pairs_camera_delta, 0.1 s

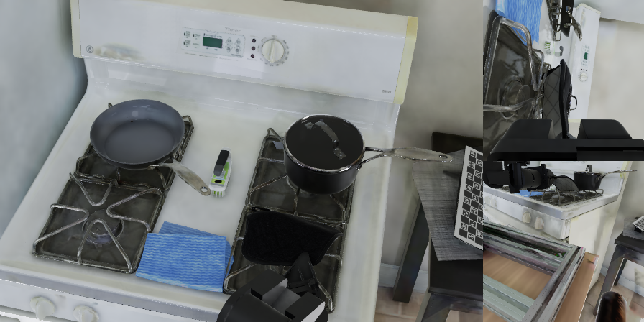R 117 180 1258, -17 -68 71, -14 -69 -71, 5. Camera 1141, 0 -69 -73

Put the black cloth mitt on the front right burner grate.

position x=+0 y=+0 z=+1 rotation rx=-0.2 ry=-0.2 rz=+0.0 grip=-5
